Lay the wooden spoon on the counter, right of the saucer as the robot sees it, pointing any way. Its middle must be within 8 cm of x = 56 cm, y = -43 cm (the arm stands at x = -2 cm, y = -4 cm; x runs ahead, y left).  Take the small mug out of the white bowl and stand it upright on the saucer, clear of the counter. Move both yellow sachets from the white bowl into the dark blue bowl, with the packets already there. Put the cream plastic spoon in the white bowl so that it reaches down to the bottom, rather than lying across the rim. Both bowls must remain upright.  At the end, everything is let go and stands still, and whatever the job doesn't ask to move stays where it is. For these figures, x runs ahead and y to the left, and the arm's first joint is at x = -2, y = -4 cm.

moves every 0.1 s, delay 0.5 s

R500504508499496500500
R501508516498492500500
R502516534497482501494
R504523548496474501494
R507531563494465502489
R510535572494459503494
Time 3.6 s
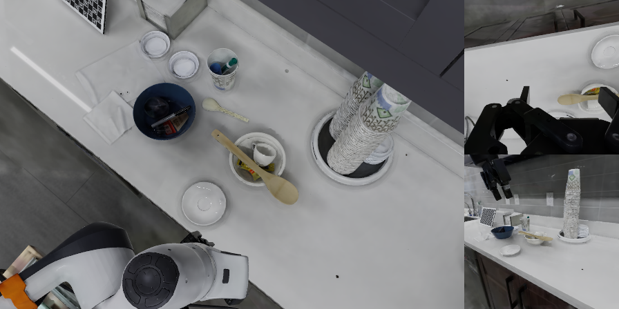C572 R501726270525596511436507577088e379657205

R513535576493456503490
R516534577492455503495
R517533576492454503491
R518532576492454503495
R518532577492454503491
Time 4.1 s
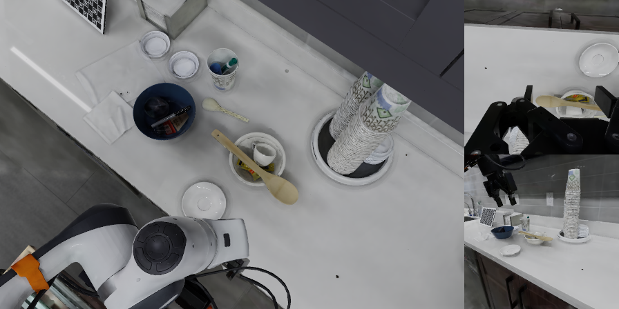C572 R499735286519597512415510551076e389655210

R519533578492454502495
R518534579492454502489
R517535580491454503494
R515532576492457503491
R513530573492460504500
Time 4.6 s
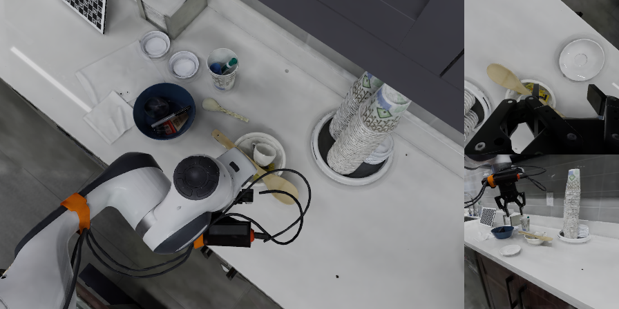C572 R500748310509599511400509500066e406652226

R511523559494469503494
R510516547495476503500
R508506530497486503500
R506498518499492503500
R504494509500496502500
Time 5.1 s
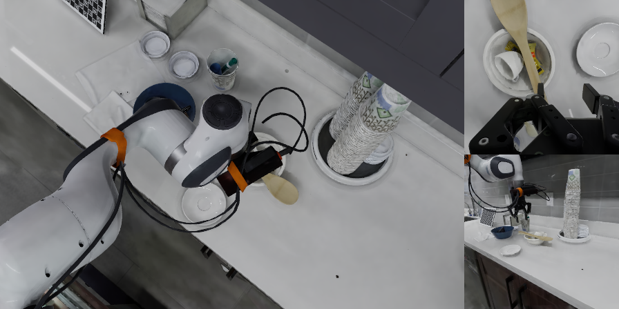C572 R503763339503600503420504441051e420659254

R502492505501498502500
R501493503
R501494502
R501495502
R501498502
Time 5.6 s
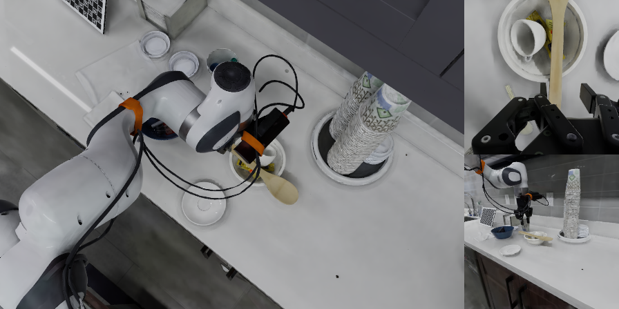C572 R505769350502600499432500427049e425666266

hold
R499502502
R499502501
hold
hold
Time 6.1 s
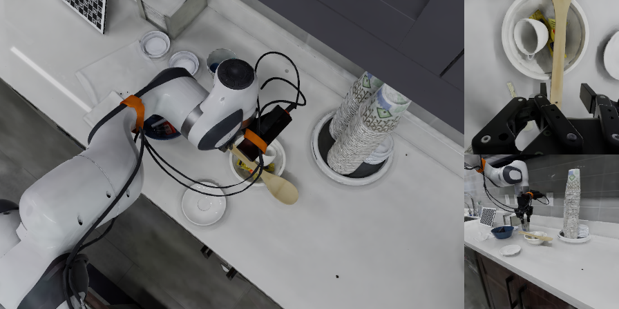C572 R505766351500600500433500426049e426666267

hold
hold
hold
hold
hold
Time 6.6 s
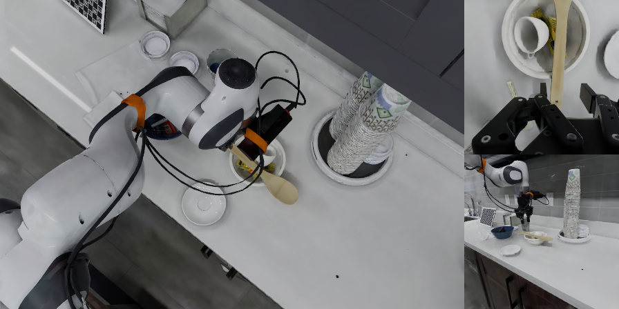C572 R505767351500600499433499425049e426667267

R495505504
R490511507
R481525515
R473537521
R475545520
R479548517
R488542509
R495534503501503498500
R499525500501503498500
R500519499501502498500
R500512500
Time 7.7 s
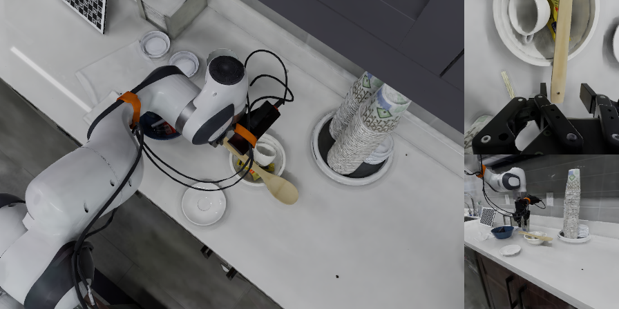C572 R497778358498600499434498425049e427669271

R499507500
R499504500
R499502500
R499502500502502498460
R499502500502502498460
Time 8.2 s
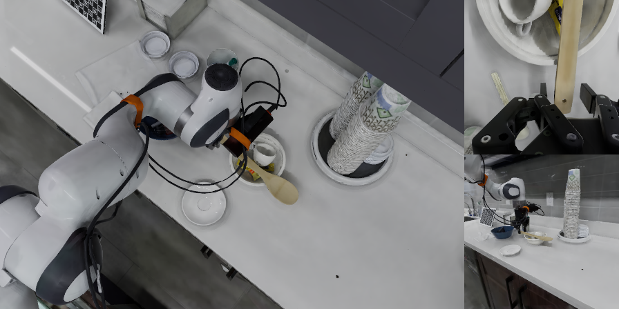C572 R496788359498600498434497425049e428673275

R498502499501501499460
R497501498501501499465
R497499498500500500475
R497499498500500500476
R497493496500500500476
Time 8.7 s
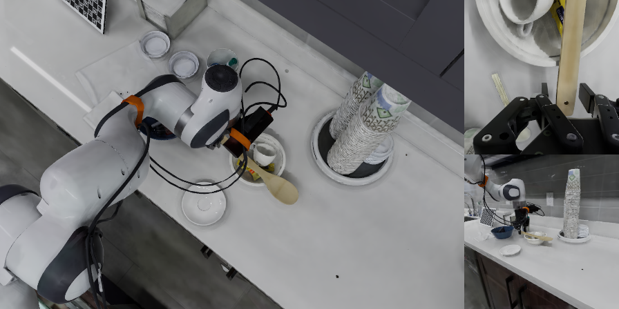C572 R496788359499600499433498425041e428673275

R498487495500500500476
R498474492
R499463490
R499462489
R498465488
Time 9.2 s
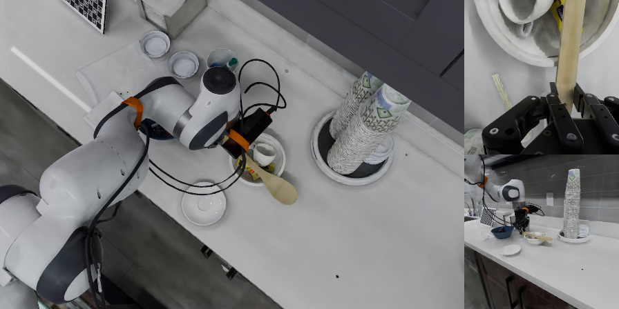C572 R496789359499600500433499426025e427672274

R498477489
R499487490497499500490
R500495491496499500490
R501498492496499500490
R501498493496499500490
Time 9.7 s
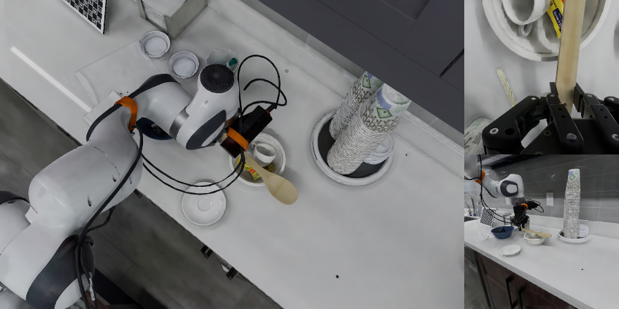C572 R496781358500600502432501426025e426669271

R502497494496499500490
R503496495497499499490
R504496498
R503496500
R502497501
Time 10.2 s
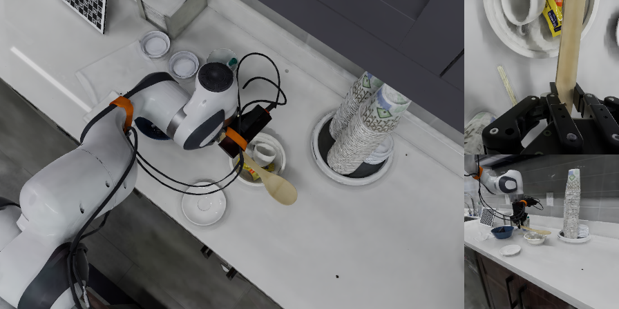C572 R494777357499600502432501426025e424667269

R502498502
R501500502
hold
R501502501
R501502501
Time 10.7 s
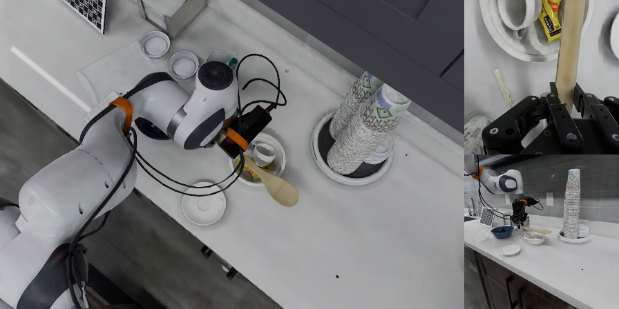C572 R495776355500600499433499426025e424667268

R501502501
R501502501
R501502501
R501502501
R501502501
R508502495500503500490
R516502490500505500490
R533503478500510500490
R547503469501514500490
R560504460501519501490
R568505455501522501490
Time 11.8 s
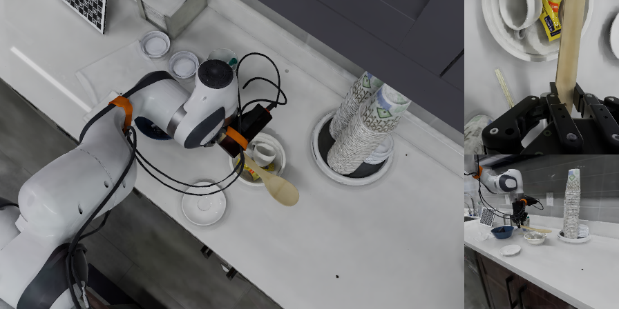C572 R495776355500600499433499426025e425667268

R570505455502523502490
R569506457503524502490
R568506459503524502490
R568506460503524502490
R568507462503523502490
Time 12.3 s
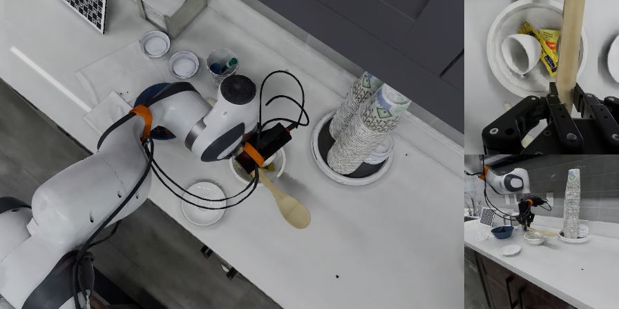C572 R513777342502600497420500439025e429669267

R569508463503523502490
R560514469503520502490
R552519476503517502490
R535531488503512501490
R523540497503508501490
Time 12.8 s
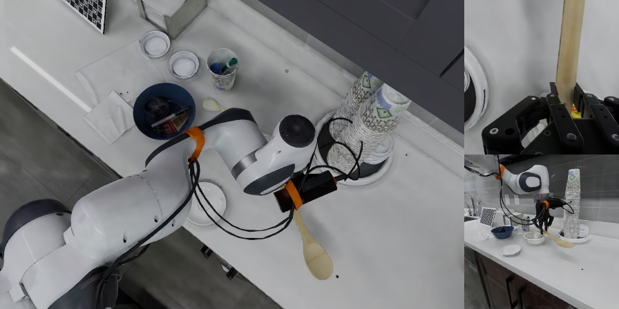C572 R540778322501600497406500466025e440674266

R512544505503504501490
R509544509503503500490
R508536510504502499490
R507528509505502499490
R507516507505501499490
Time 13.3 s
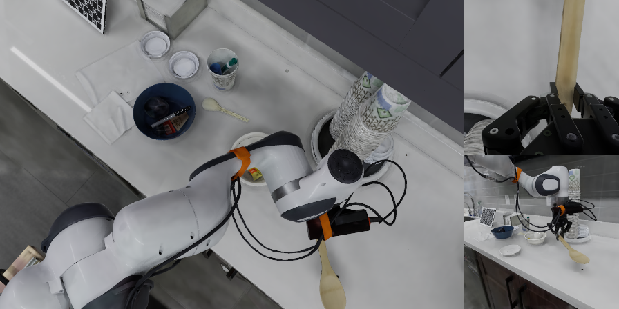C572 R557786309499600497401499486025e450683267

R507507506505501499490
R507501506506501499522
R507499507506501499522
R506500506506501499522
R504501504504501500514
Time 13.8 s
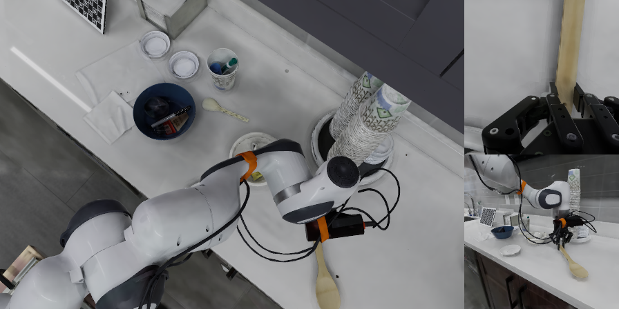C572 R557800309498600495401498487025e454690269

R502501502503500500505
R500501502
hold
hold
hold
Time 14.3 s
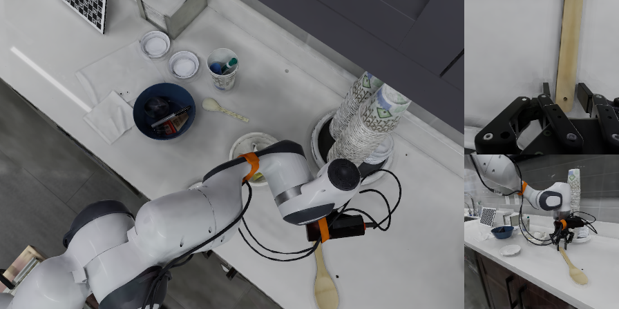C572 R559800310499600498401499488047e455690269

hold
hold
hold
hold
hold
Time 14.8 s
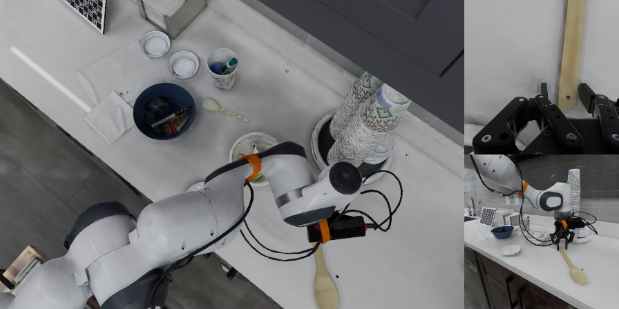C572 R559800311499600500401499488047e455690268

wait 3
R499492499
R499483499
R496467503499502500500
R491451506498505500500
R477446517496512501506
R464447527494518503506
R450455539491526503513
R441464546489532503508
R437469549488536503513
R436471549487538503507
R444473543487536502512
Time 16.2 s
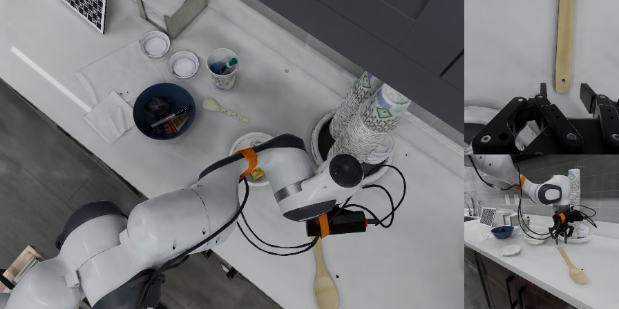C572 R556788317499600501400499496053e451686269

R451473537487533501506
R466477525489526500507
R478482515490521500500
R492488503492514499500
R501493496493508499500
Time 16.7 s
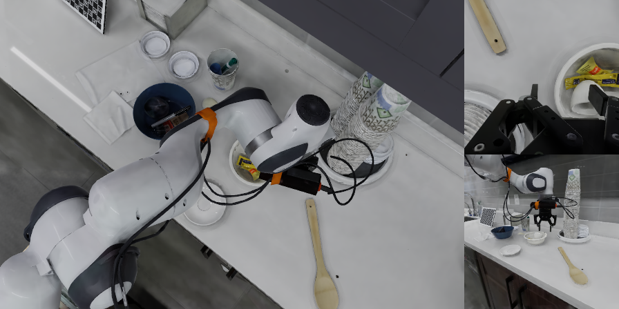C572 R534779337493600495406495533069e442682275

R505496493494505499500
R505497493494503499500
R504497494495503499500
R503496495495503499500
R503496496495502499500
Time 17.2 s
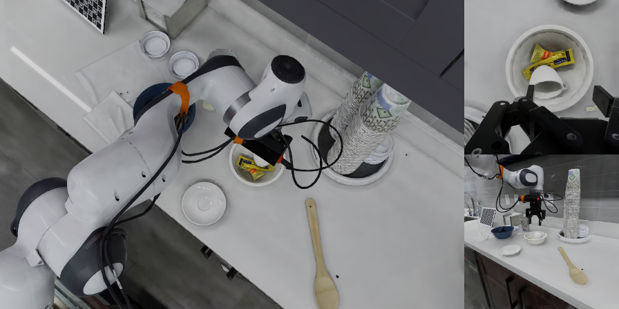C572 R521772349489599491418496557077e437682279

R502497497497501499500
R502499499
hold
hold
hold
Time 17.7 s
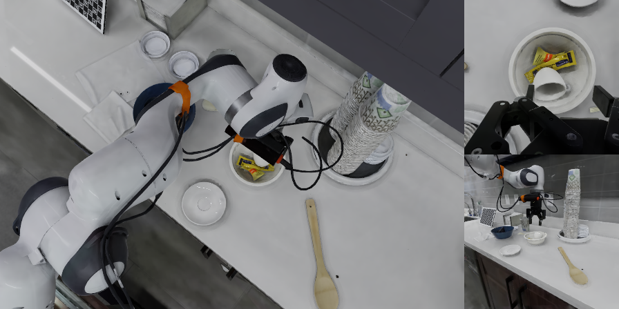C572 R521772347489599488420498560077e438683280

hold
hold
R501506500
R502512501
R506526503
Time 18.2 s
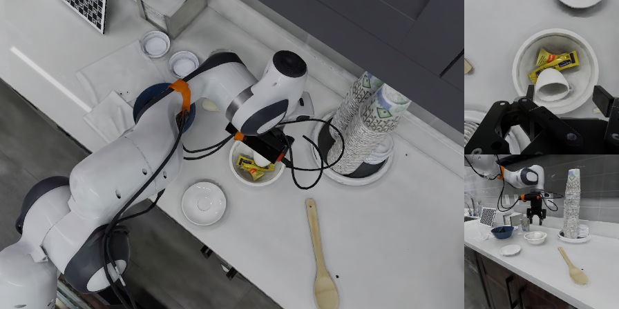C572 R522772347489598486420500560077e438685281

R509539505
R510544507
R510545508
R507537509503500500500
R505528509504500500500
R504520509505501500500
R503515509505501501500
R502510509505501501500
